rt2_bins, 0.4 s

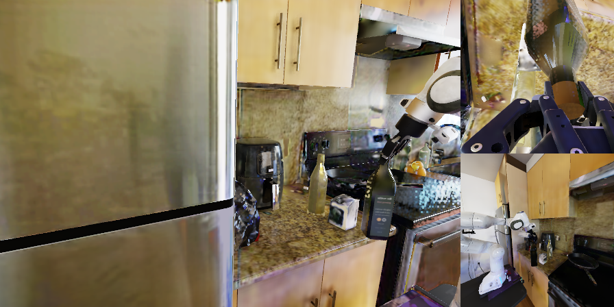R 353 -133 318, 42 10 -90, -25 97 -1, 32. Camera -168 653 507, 90 -37 -22, -38 -93 1

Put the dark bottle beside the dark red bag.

0 129 166 129 128 128 146 254
